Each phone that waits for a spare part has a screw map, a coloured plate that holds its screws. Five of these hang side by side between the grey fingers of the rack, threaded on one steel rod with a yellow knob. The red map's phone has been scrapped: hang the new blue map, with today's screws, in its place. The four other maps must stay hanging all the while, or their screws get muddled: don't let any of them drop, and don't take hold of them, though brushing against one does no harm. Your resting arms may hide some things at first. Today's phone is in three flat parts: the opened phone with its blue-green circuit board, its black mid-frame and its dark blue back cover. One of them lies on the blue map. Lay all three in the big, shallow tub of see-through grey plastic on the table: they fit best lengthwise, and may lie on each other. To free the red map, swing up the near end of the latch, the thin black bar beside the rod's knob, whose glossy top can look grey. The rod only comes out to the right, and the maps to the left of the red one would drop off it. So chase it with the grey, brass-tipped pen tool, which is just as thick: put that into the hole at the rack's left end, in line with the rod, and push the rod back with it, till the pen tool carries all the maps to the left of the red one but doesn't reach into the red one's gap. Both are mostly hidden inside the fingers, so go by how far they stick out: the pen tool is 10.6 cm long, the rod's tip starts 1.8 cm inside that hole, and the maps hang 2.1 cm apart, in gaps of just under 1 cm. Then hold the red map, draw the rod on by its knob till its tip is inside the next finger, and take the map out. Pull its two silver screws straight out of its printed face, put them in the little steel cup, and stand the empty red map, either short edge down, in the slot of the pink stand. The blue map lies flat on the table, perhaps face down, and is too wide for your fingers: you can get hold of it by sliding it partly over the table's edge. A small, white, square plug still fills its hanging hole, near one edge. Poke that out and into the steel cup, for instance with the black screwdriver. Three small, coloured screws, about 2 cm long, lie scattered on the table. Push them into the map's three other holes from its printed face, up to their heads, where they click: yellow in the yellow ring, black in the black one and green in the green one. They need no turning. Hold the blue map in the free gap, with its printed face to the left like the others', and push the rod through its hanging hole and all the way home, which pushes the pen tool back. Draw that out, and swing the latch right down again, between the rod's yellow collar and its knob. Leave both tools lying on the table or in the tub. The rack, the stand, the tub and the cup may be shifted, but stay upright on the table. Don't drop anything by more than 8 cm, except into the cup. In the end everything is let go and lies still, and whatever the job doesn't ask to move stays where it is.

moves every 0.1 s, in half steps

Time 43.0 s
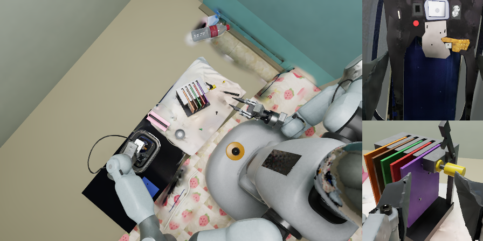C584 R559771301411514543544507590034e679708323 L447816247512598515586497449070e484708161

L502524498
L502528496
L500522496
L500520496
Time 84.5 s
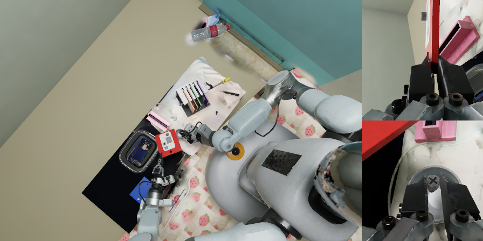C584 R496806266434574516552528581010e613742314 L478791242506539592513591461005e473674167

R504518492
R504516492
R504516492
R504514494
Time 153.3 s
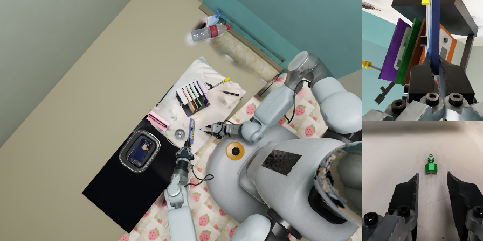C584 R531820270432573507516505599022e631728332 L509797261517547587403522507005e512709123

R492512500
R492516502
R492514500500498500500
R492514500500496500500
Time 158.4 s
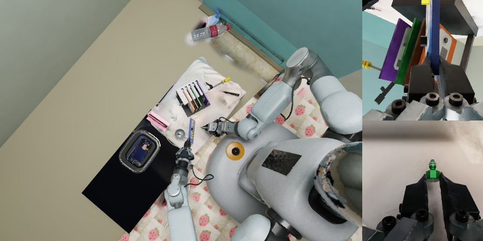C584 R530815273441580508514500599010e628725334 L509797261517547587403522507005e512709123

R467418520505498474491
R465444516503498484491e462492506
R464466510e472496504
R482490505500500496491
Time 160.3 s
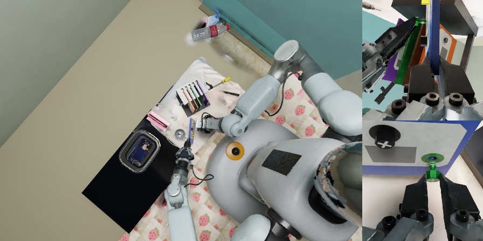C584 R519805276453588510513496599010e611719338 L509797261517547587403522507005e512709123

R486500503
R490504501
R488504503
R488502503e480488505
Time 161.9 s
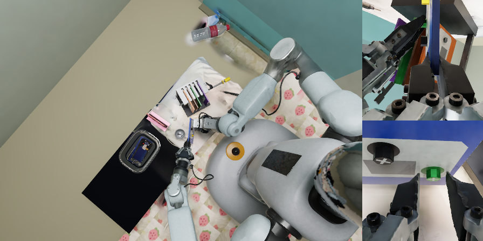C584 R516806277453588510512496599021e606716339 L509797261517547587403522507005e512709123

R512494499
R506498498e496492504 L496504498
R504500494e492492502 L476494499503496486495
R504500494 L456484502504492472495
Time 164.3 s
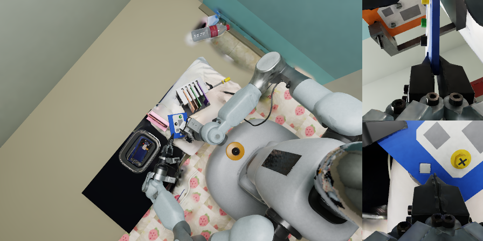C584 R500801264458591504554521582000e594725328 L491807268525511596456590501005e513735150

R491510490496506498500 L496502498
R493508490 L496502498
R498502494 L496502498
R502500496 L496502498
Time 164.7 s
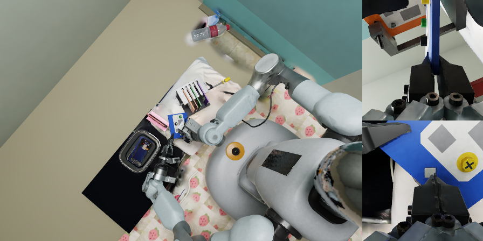C584 R498802263459591504556522580000e593726326 L491807267525511596457590501005e513735150

R502500494 L496502498
R502500494
R502500496
R504502496
R504502496
R504502496
R502500496
R502500496
R502500498
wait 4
R500506496498500502500
R498512496
R498516498
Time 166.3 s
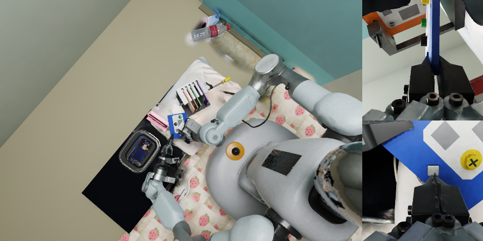C584 R498803262458591503556523580000e593726326 L490807267525512596457590500005e513735150

R498518500500498502500
R496516498
R498516502
R496514502
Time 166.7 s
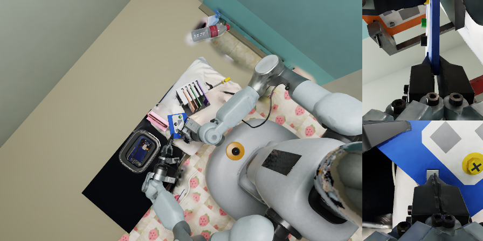C584 R497805263457590502555524580000e593727326 L490807267525512596457590500005e513735150

R496514498
R498514498
R498514500
R500510500
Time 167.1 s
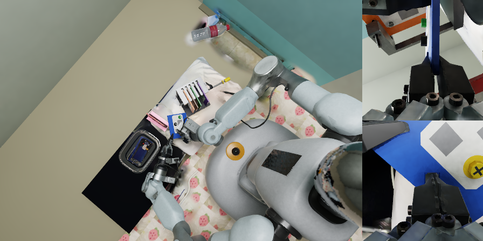C584 R496807263457590502555524580000e593727325 L490807267525512596457590500005e513735150

R500506498
R508488498
R516472499
R518460497
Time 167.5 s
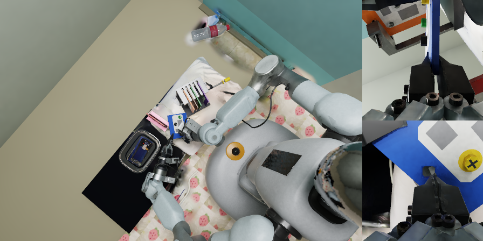C584 R498805263458591503555523580000e594727326 L490807267525512596457590500005e513735150

R514456495
R506472496
R502488496
hold
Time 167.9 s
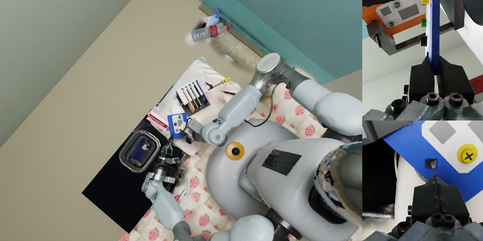C584 R499800262457590502555524580000e594726327 L490807267525512596457590500005e512734150

hold
Le476484501
Le452466503
L504506496e440456509
L508510496e441458515
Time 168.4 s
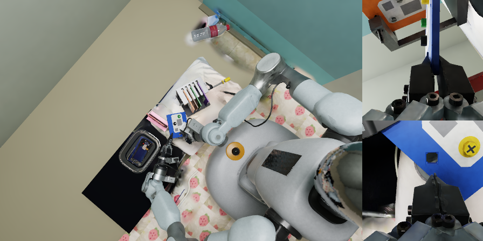C584 R500800262457590502555524580000e594726327 L489806268524510597457590501005e504728151

L508510496e443458523
L506508496e446460529
L504508494e448460533
L506508494e452462539
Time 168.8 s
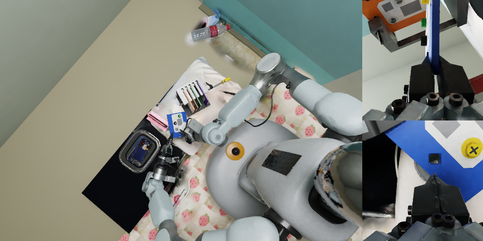C584 R500800262457590502555524580000e594726327 L490806268524510597457590501005e493720157

L506508494e454464545
L506506494e459466550
L508506498e461470556
L508506496e467472560
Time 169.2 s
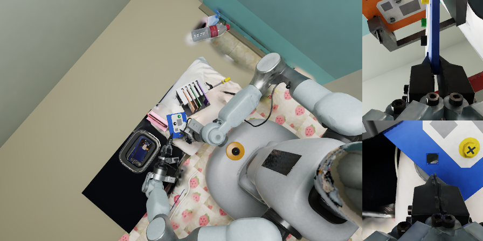C584 R500800262457590502555524580000e594726327 L489806268523511597457590500005e485713166

L508506496e471476564
L506506496e476478567
L508506496
L508506496
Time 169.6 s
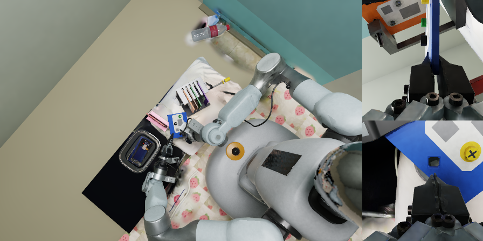C584 R500800262457590502555524580000e594726327 L490807268524511596457590500005e481710176

L502504496
hold
hold
R506486500
R512472499
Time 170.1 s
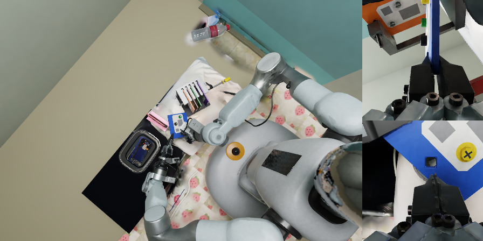C584 R501799262458591503555523580000e595725328 L490807267525511596457590500005e481709176

R517454513500498506500 L507490490494502494495
R522442527501498512500 L515476479487502487495
R524440535501498512500 L517468475485500485495e483448453
R524440533499496514500 L523478479485500483495e490458459
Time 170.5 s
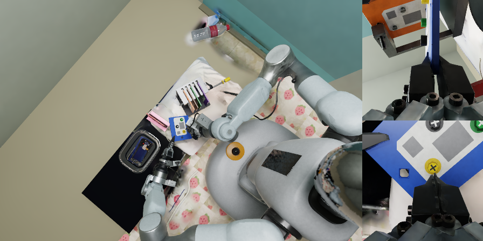C584 R505789268451587503552526581000e603721335 L493804263526518595464593492005e478702171

R522442539499496518500 L521482485485500481495
R526444543499498518500 L521488487485500479495
R526444541499498516535 L519490485485498479495
R524442541501496516535 L521492487485498479495
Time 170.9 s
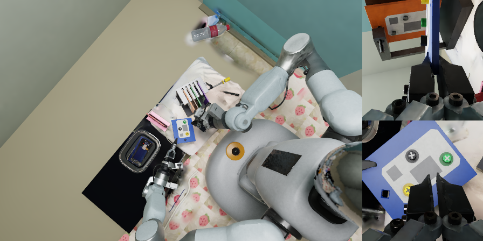C584 R511778277441581502547532582014e618713342 L497801260529525593478596482005e477696167

R524442541501496516529 L521490489485498479495
R530448542503498518512 L522490491485496479495
R535452546503498522500 L522490493485496479495
R540458542503498520500 L522490495487496477495
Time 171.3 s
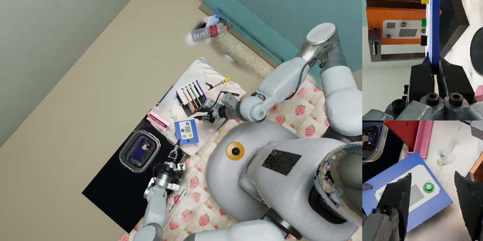C584 R517767287430571503540536584034e635704346 L501800258530530590493595471005e476691164

R550474541507500520500 L522488497487494475495
R556484539511502525500 L526490495484494473495
R551502525507502516500e581476484 L522490497489496481495
R555516521509504516500e569486480 L522490501487494479495
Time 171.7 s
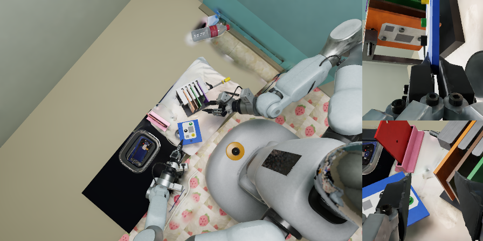C584 R526763294419558509535536586034e653697345 L505798258532534589510592462005e476689163

R556512529515508525500 L526490501482490471495
R553526513509506512500 L522490501491494480495
R553530511513506509500 L522490503491494480495
R555516521521508521500 L524492505484490473495
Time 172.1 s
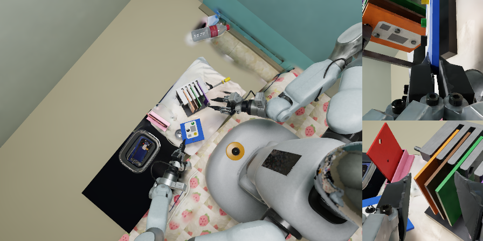C584 R535764298411543519534531589034e661696342 L509796259532537587528585454005e476686161

R581536518523512515500 L532486506482490467495
R581534516527512513500 L534486506482488467495
R574528506529512512500 L534486508482486469495
R572528502529512510500 L536488508480488469495
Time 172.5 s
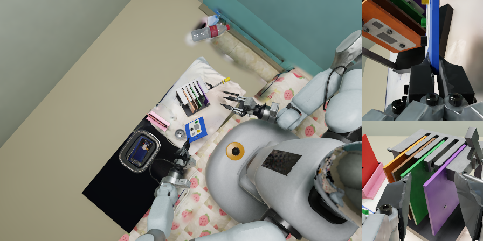C584 R549767301409525534539517591034e665701338 L514794260532542585550569448005e475683161

R554524497518510505500e520536471 L529488508487492479495
R538522498512506501500e521524475 L520490507491494486495
R524510505510506503500 L516496503493494490495
R524510505510504503500 L514494503493496490495
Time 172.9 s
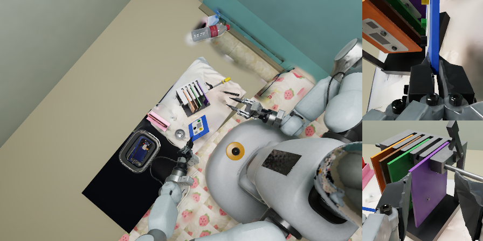C584 R557769300410519540542510590034e668706333 L518792262532544584560559446005e475681161

R522508503510504503500 L512496503493496490495
R524510503510504503500e521518475 L512494503493496490495
R514508499506502502500e523512477 L522494507487490483495
R508510504 L529492512481486475495
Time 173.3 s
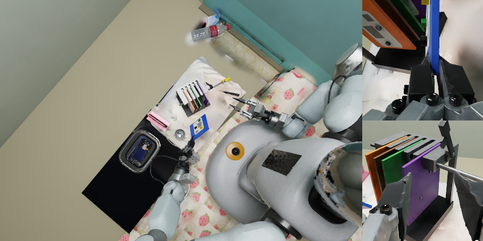C584 R560770300411515543544506590034e671708330 L519792263530548582569548446005e475680161

R500502502 L539488516479484475495
L537488518479482477495
L541486516479480477495
Re517504485 L539488516477480477495
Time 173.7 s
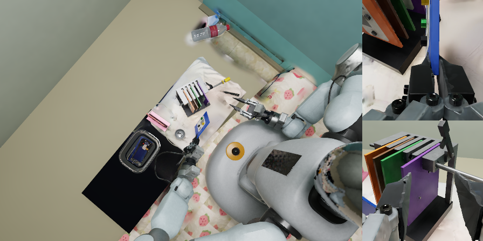C584 R560771300411514543544506590034e671708330 L525791266526557578584527452005e474677163

Re519504483 L541488518477480479495
R502504502 L537486522479478483495
L537486522479476485495
L537488520479476485495
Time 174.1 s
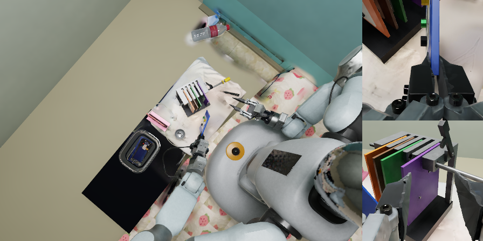C584 R560771301411515543544506590034e673708328 L529790270519568571593509465005e473677167

L537488520479476487495
Re513502487 L537490518477476487495
Re515502485 L537490520479474489495
L535490520481472491495
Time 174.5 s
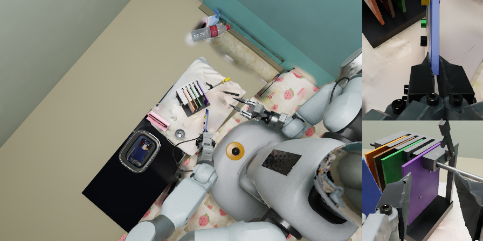C584 R560771300411515543544506590034e675708327 L533790274510578562599498485005e472680174

L537494518479472491495
L535494518479472491495
L533492520482472495495
L531496518482470495495
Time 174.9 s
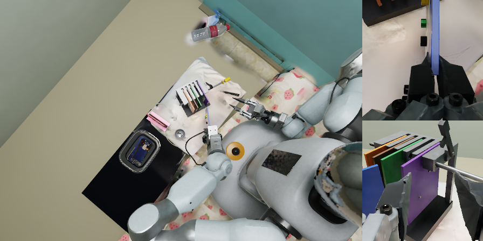C584 R560771301411515543544506590034e675708326 L538790277501587550599494509005e473687186

L531496518484470495495
Re511502487 L525496521484468497495
Re513502487 L521498523482468499495
L520498527484468499495
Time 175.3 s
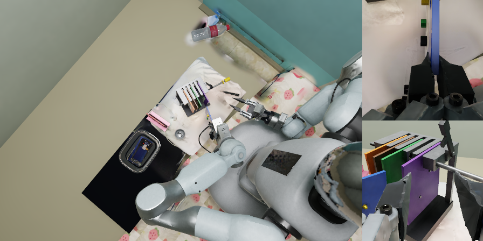C584 R560771300411515543544506590034e677708325 L542791280492593536595496532005e477696201

L508498540488472499495
L498500544494478500495
L492500538498484502495e513492551
L493502526500492500495e504478538
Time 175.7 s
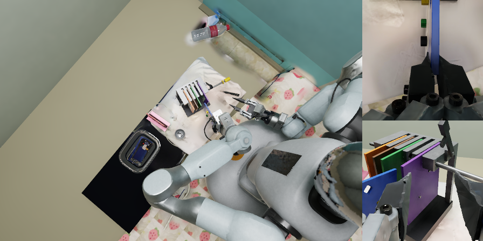C584 R560771301411515543544506590034e677708325 L542791286487595530589498545005e480699212

L485498525
L485500519502500502495
Re509502489 L491500517504500502495
Re511502489 L493498518
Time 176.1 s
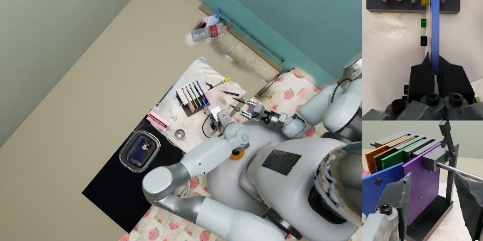C584 R560771300411515543544506590034e678708324 L540791290486594531589498545005e480697214

L493500516e499478518
L493500516502500502495e499476520
L491498515
L496500506
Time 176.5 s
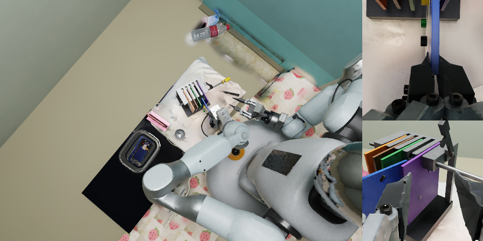C584 R560771301411515543544506590034e678708324 L539791292485594532589498545005e480694217

L498498504
hold
hold
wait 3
R517498523502496492465 L494502506502500500495
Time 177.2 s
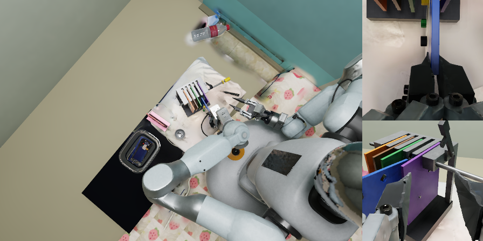C584 R561771301411516542543505590030e678706325 L539791292486594532589498545005e480694217

R537496548501492482465 L489502513504500502495
R539490554501494482475 L485504513
R527492553499490484494 L487504513502498502495
R523502559499486482500 L485502517504498502495
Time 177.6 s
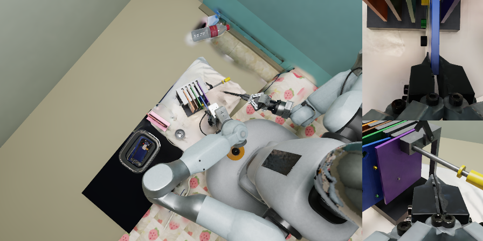C584 R568772311411528536538500593000e679689332 L536791295485593535589498546005e480694217

R519500559501490486500 L489500517
R497514550500488494500 L487500521502500502495e501490510
R481532547496484498500 L483500527504500504495e503490512
R481534555500486498500 L481500527
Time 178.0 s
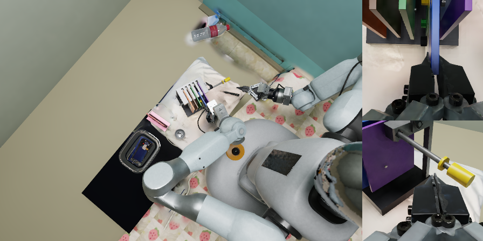C584 R567777321410534526528501596000e679680335 L534791300483591537589498546005e480693218

R493530556500486502500 L483502523504500502495
R501526552498486506500 L485502523
R507526554500490504500 L487502519502500502495
R504520542500492502500 L489500517502498504495
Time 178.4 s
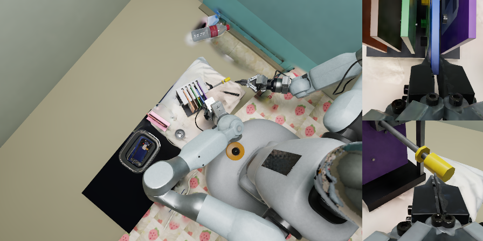C584 R568782329407532517519503598000e678680335 L531791304482590539589498546005e481692219

R502512530500494502500 L493498512
R497510524500494504500 L493500512502500502495
R493510518500494504500e506518492 L491500515
R493510520e508518492 L491500515502500502495e500512492
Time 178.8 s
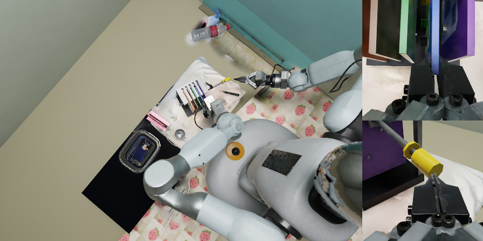C584 R567784333405530512514504599000e678682335 L530791307481589540589499546005e481693220

R497510518498498502500 L493498512e500514492
R497510514498496502500 L494502506
R497508516500496502500 L490502509502500500495
R495506516500496504500 L492502508
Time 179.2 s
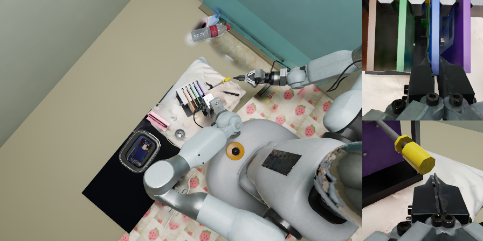C584 R567786335405529508510506599000e678685334 L529790309481589542589498545005e481694219

R497502512 L494504502
R498500508 L498504500
R498496504
R498496504
R498496502
R498496502
R498496502
R498496502
R498496502
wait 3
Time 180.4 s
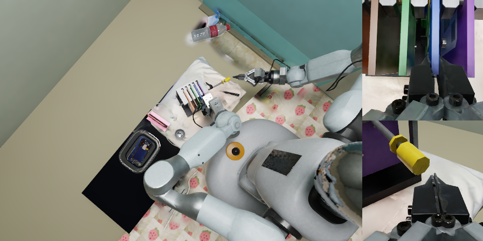C584 R566786336404528508510505599000e678686334 L528791309481589542589498545005e481694219

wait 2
R494500498
R490502497
R486502493
R486502493
R490500495
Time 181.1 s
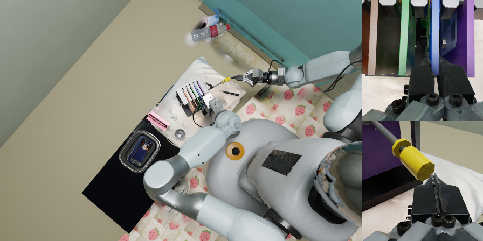C584 R564787335404528508510505599000e678687334 L528791309481589542589498545005e481694219

R490498495
R488498493
R490498495e509508489
R490500495e511510487
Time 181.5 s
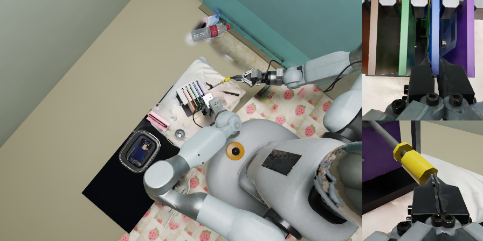C584 R563787335404528509511505599000e679688333 L528791309481589542589498545005e481694219

R487498489
R487496487
R485494483
R500500500500500500500
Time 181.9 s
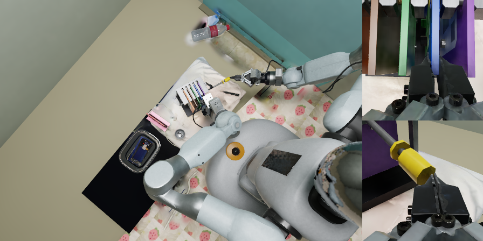C584 R562787335405529510512504599000e679689332 L528791309481589542589498545005e481694219

R500500500
hold
hold
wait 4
R506502496
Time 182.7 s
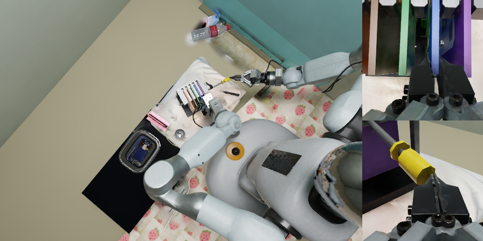C584 R562787335405529509511505599000e679689332 L528791309481589542589498545005e481694219

R510500491498498500500
R504500492
R498500494
R496498494
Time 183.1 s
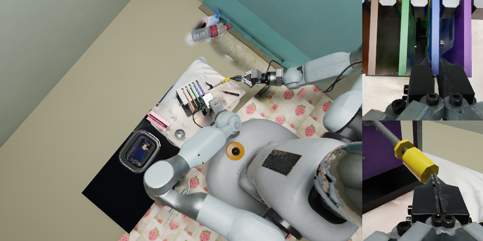C584 R563787334405529509510505599000e679688332 L528791309481589542589498545005e481694219

R494492494
R492490494e510502491
R492490494e509504489
R492494492
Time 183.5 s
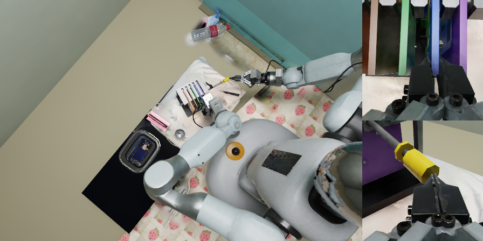C584 R561786334405529509511505599000e681689331 L528791309481589542589498545005e481694219

R487496489
R489498491
R487496491
R486496493
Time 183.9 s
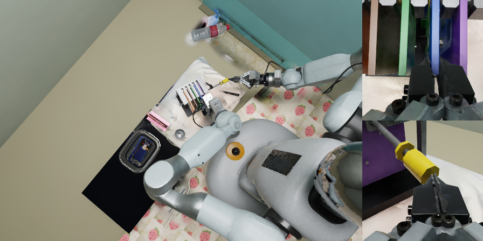C584 R560786333405530509511505599000e681690331 L528791309481589542589498546005e481694219

R485494491
R487492491e505510490
R500500500500500500500
R500500500
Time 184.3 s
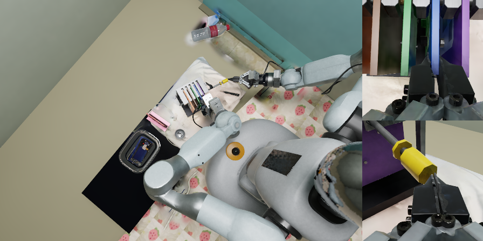C584 R560786333405530509511505599000e681690330 L528791309481589542589498546005e481694219

hold
hold
hold
R498498496500498502500
R498496494
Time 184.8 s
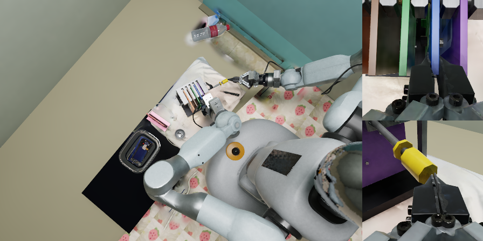C584 R559786332405529509511505599000e682691330 L528791309481589542589498546005e481694219

R498496496
R498494496
R496492496
R496492494e508502492
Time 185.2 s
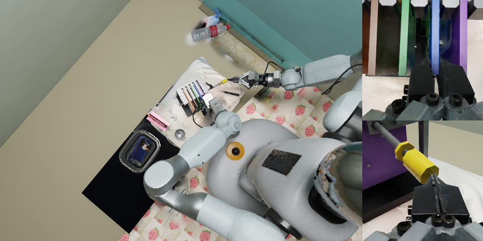C584 R559785332405529509511505599000e682691329 L528791309481589542589498545005e481694219

R494492494e509508487
R489494491
R485496489
R485496489
